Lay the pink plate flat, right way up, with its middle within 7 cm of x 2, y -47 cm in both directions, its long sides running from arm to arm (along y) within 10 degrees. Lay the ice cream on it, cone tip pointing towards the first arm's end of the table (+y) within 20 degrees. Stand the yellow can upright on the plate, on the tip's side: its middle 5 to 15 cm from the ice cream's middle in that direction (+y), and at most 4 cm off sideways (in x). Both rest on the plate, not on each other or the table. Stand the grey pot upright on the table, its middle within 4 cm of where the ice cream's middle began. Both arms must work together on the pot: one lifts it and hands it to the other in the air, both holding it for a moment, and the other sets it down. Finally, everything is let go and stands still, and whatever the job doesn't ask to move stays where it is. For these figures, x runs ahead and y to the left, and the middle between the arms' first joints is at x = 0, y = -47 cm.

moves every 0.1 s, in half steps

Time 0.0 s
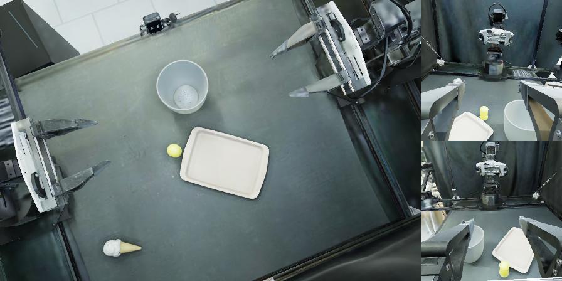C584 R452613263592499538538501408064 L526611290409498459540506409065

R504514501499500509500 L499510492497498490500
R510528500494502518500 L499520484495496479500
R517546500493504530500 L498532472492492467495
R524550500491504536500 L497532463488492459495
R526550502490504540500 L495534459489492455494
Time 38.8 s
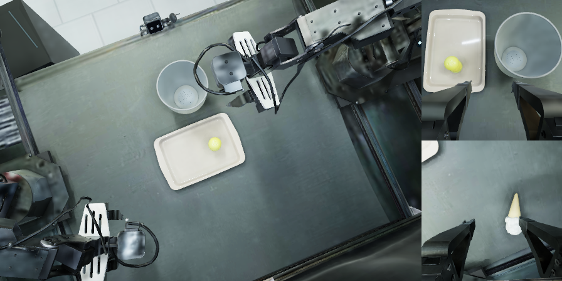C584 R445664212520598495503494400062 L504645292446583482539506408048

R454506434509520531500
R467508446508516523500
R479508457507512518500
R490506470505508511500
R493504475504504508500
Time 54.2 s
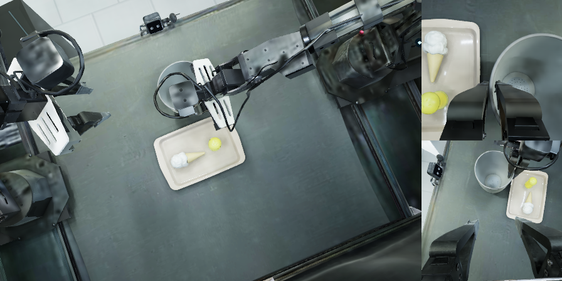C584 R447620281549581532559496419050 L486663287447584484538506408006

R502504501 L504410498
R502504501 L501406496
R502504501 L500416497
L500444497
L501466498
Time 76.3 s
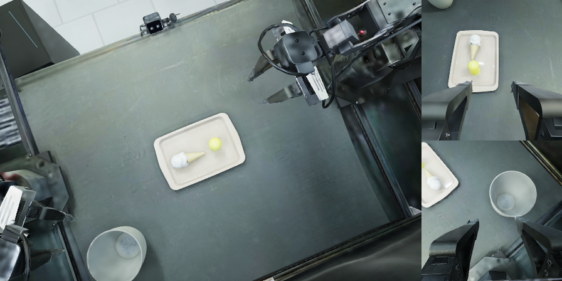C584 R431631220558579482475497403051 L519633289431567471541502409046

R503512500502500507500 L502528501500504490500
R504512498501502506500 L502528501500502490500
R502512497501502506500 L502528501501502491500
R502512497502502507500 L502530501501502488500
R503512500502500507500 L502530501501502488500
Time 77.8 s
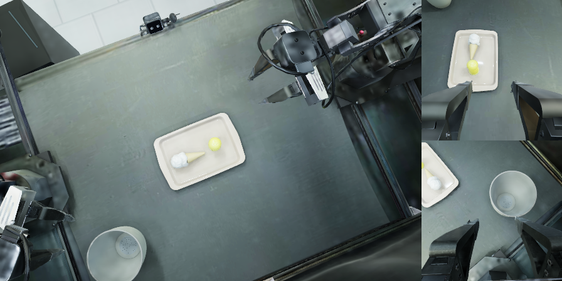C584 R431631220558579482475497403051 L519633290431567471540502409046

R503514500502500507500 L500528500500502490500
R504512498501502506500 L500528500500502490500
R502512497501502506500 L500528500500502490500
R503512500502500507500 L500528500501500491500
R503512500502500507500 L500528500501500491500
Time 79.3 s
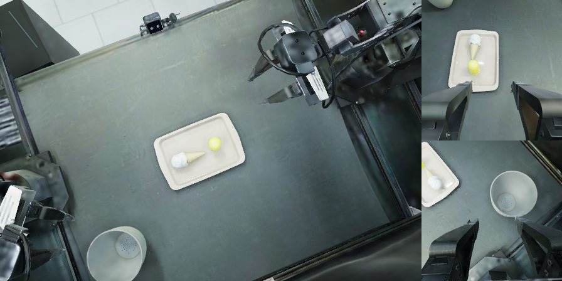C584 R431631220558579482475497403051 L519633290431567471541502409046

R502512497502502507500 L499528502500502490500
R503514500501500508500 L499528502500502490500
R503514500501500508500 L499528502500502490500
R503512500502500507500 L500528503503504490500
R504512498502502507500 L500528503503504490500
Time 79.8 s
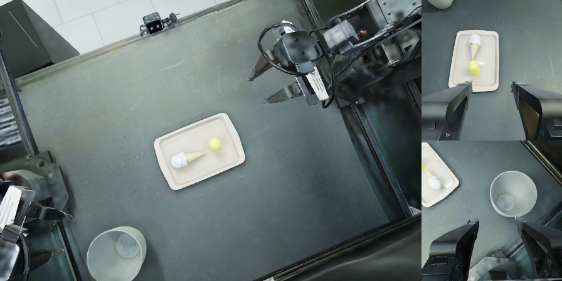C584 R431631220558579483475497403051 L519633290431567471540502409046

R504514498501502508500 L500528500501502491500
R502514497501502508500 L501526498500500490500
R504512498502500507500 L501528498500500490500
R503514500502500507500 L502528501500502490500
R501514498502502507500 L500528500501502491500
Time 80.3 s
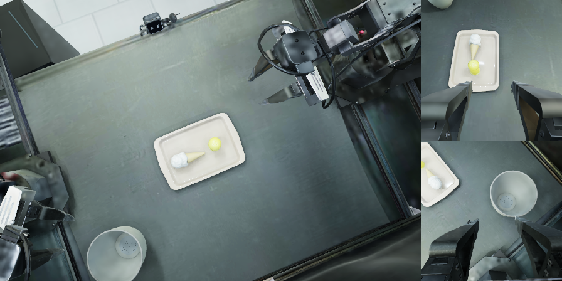C584 R431631220558580483475497403051 L519633290432567471541502409046

R503512500501502506500 L500528500501502491500
R504512498501502506500 L499528502501502491500
R503512500501500508500 L500528500500502490500
R503512500502500507500 L502528501500502490500
R503514500502500507500 L500528503501502491500
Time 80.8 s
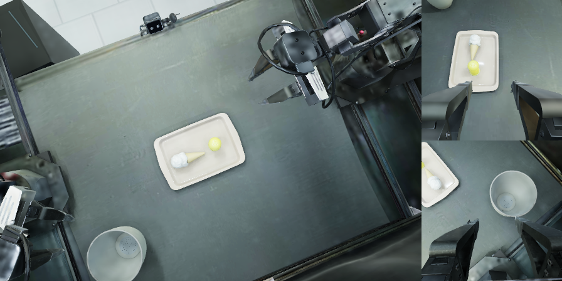C584 R431631220558579482475497403051 L519633290431567471541502409046

R503514500501500508500 L502528501503502490500
R504512498501502506500 L502530501503502490500
R503512500501502506500 L500528500500502490500
R503512500502500507500 L501528498500502490500
R503512500501500508500 L500528500500502490500
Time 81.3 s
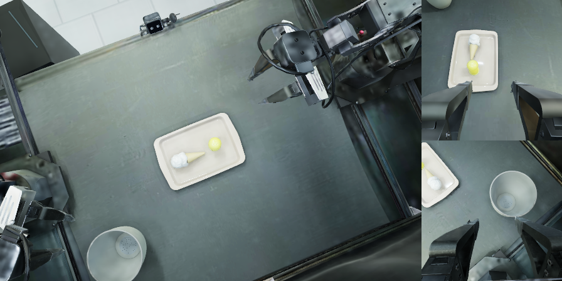C584 R431631220558579482475497403051 L519633290431567471540502409046

R503514500501500508500 L500528500501500491500
R502512497501500506500 L500528500501502491500
R504512498501502506500 L500528500501502491500
R504512498502502507500 L500528500500502490500
R503512500502502507500 L501528498500500490500
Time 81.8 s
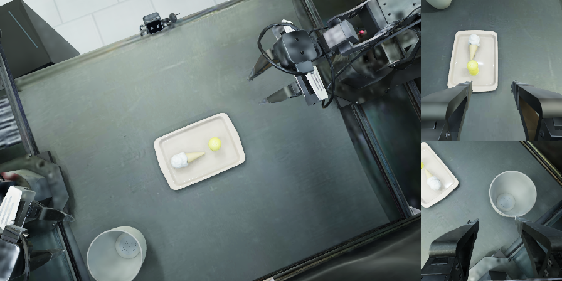C584 R431631220558579482475497403051 L519633290431567471540502408046

R503514500502500507500 L500528500500502490500
R503514500501500508500 L502528501501502491500
R503512500502500507500 L502528501503502490500
R503512500502500507500 L502528501500502490500
R504512498501502506500 L502530501500502490500
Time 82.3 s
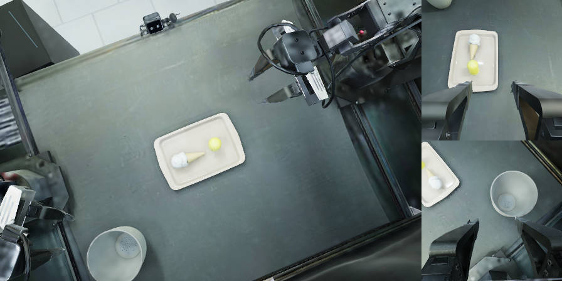C584 R431631221558579483475497403051 L519633290431567471541502409046

R502514497500502507500 L500528500500502490500
R501512498501502508500 L500528500501502491500
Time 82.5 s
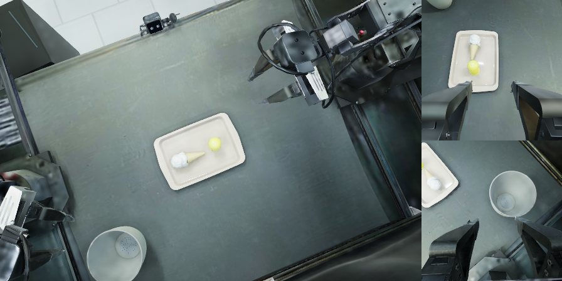C584 R431631220558579482474497403051 L519633290431567471541502409046

done
